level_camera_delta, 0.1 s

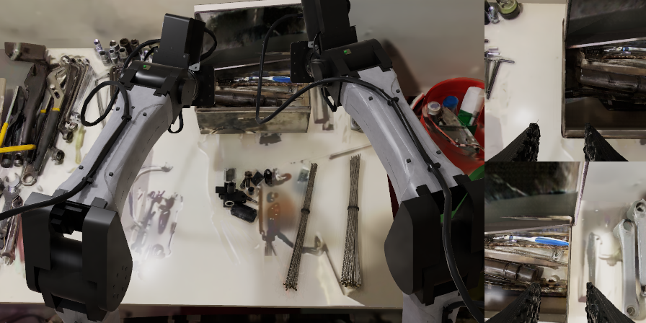R 111 662 549, -3 74 67, 100 2 3, 33. L -113 690 517, 0 79 61, 100 0 -1, 33. Camera 855, -2 89 46, 100 3 0

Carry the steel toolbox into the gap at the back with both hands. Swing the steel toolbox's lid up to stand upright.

R503518473488502498501 L499486478497499499501
